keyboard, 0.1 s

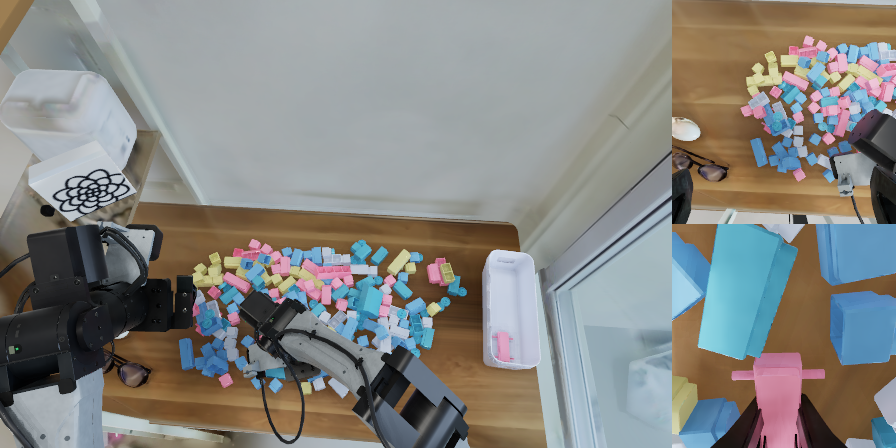R -79 910 177, 3 100 -2, -23 3 97, 18. L -267 593 211, 0 87 50, 100 1 -2, 98. Camera 924, -1 88 47, 100 2 0

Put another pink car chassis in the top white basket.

R> d5 r12 w1 e1 x12
